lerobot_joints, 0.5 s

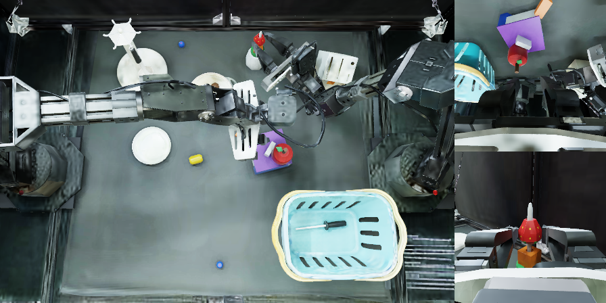R joints -35 30 44 14 -82 -4, 319 -86 113, 73 67 12, 67 -74 1, 29. L joints 9 17 -6 -6 43 11, 67 -82 183, 1 -57 -82, 100 0 1, 31. Camera -120 0 850, 21 0 -98, 0 -100 0
{"right_j1.pos": -34.6, "right_j2.pos": 29.5, "right_j3.pos": 44.2, "right_j4.pos": 13.9, "right_j5.pos": -81.8, "right_j6.pos": -4.1, "right_grip.pos": 48, "left_j1.pos": 8.7, "left_j2.pos": 17.4, "left_j3.pos": -6.4, "left_j4.pos": -5.9, "left_j5.pos": 43.2, "left_j6.pos": 10.6, "left_grip.pos": 51}

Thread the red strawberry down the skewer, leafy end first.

{"right_j1.pos": -34.5, "right_j2.pos": 32.3, "right_j3.pos": 43.3, "right_j4.pos": 13.9, "right_j5.pos": -83.9, "right_j6.pos": -3.7, "right_grip.pos": 0, "left_j1.pos": 8.4, "left_j2.pos": 17.5, "left_j3.pos": -6.3, "left_j4.pos": -5.8, "left_j5.pos": 43.1, "left_j6.pos": 10.3, "left_grip.pos": 51}
